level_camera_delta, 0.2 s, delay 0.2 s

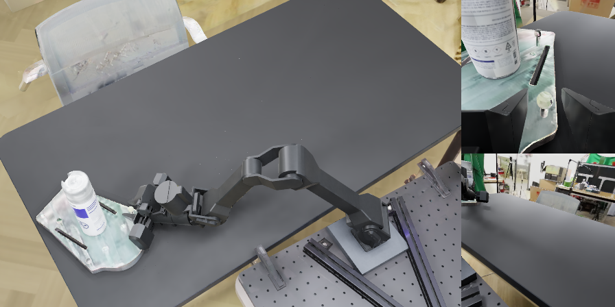R -247 1222 657, -87 41 28, 30 -1 95, 32. Camera 1261, 0 83 56, 100 0 0

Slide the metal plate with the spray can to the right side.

R496503500500500500468
